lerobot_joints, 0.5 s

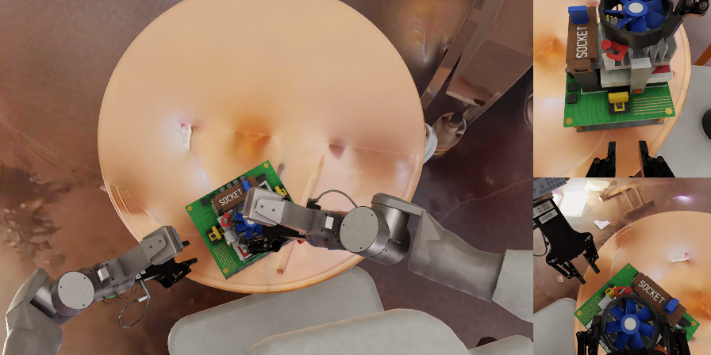R joints 1 37 -52 -104 15 29 7, 305 -4 161, 39 60 -70, 84 -54 1, 68. L joints -14 46 62 -77 -13 -4 -34, 298 123 77, 11 -70 -71, -99 -15 0, 26. Camera 113 32 1304, 22 -7 -97, -30 -95 0
{"right_j1.pos": 0.8, "right_j2.pos": 37.1, "right_j3.pos": -52.0, "right_j4.pos": -104.1, "right_j5.pos": 15.1, "right_j6.pos": 28.7, "right_j7.pos": 7.0, "right_grip.pos": 96, "left_j1.pos": -14.5, "left_j2.pos": 46.1, "left_j3.pos": 61.8, "left_j4.pos": -77.4, "left_j5.pos": -12.7, "left_j6.pos": -4.5, "left_j7.pos": -33.9, "left_grip.pos": 37}

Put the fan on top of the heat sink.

{"right_j1.pos": -7.6, "right_j2.pos": 31.3, "right_j3.pos": -48.5, "right_j4.pos": -106.4, "right_j5.pos": 16.6, "right_j6.pos": 31.6, "right_j7.pos": -7.5, "right_grip.pos": 78, "left_j1.pos": -14.5, "left_j2.pos": 46.1, "left_j3.pos": 61.8, "left_j4.pos": -77.4, "left_j5.pos": -12.7, "left_j6.pos": -4.5, "left_j7.pos": -33.9, "left_grip.pos": 37}
